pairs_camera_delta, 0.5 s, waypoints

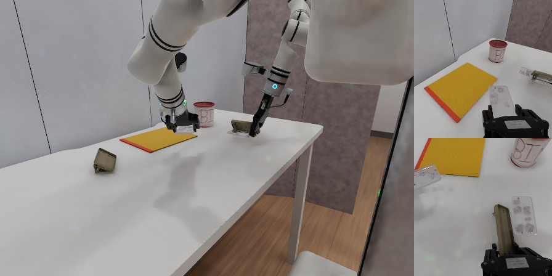R 163 -23 837, -27 86 43, 51 -25 82, 36. L -65 -29 717, 6 36 93, 100 -3 -5, 54. Camera 287, 0 -95 -32

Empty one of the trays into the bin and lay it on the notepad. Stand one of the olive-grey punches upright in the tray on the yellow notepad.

R: position x=+7 y=-34 z=-66 rotation rx=-11.8 ry=-25.4 rz=-1.8 grip=-36 | L: position x=+34 y=-77 z=+104 rotation rx=-2.5 ry=-3.3 rz=+1.0 grip=-40
